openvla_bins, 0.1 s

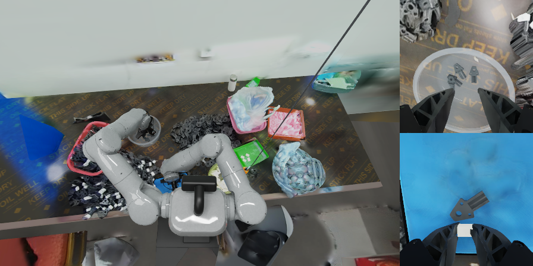R -156 301 1349, -1 46 89, -97 19 -11, 20. L -328 -8 1356, -7 26 96, -53 81 -26, 33. Camera 1358, 2 -46 -89

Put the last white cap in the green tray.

133 122 121 128 128 128 0 128 128 128 128 128 128 108
